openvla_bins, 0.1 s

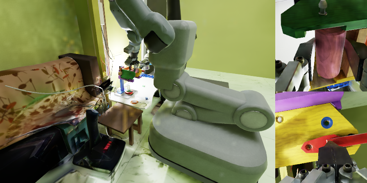R 13 -186 1103, -46 67 -58, 84 14 -52, 0. L -42 -157 1033, -9 65 75, -81 -49 32, 33. Camera 567, -1 -89 -46

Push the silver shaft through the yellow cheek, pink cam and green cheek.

127 129 127 128 128 128 0 128 128 128 128 128 128 0
